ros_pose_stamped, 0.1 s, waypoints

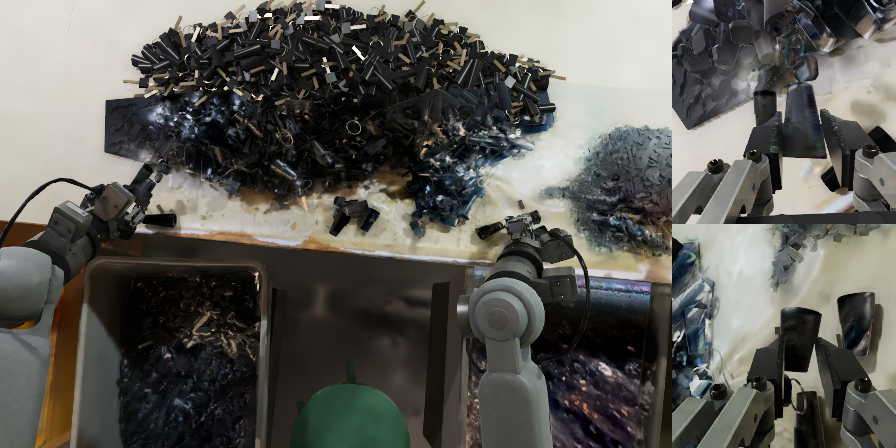R 848 -372 52, 54 -34 -77, -83 -40 -40, 23. L 836 314 64, 57 -14 -81, -49 -85 -20, 24. Camera 684 -36 947, 14 0 -99, 9 -100 1
right_pose: {position: {x: 0.8475, y: -0.3717, z: 0.0518}, orientation: {x: -0.764, y: 0.550, z: -0.338, w: 0.019}}
right_gripper: {position: 0.0229}
left_pose: {position: {x: 0.8364, y: 0.3137, z: 0.0642}, orientation: {x: -0.911, y: 0.276, z: -0.306, w: 0.017}}
left_gripper: {position: 0.0244}

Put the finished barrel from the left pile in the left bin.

right_pose: {position: {x: 0.8512, y: -0.3674, z: 0.0678}, orientation: {x: -0.762, y: 0.546, z: -0.347, w: 0.029}}
right_gripper: {position: 0.0000}
left_pose: {position: {x: 0.8340, y: 0.3149, z: 0.0687}, orientation: {x: -0.913, y: 0.271, z: -0.303, w: 0.017}}
left_gripper: {position: 0.0000}
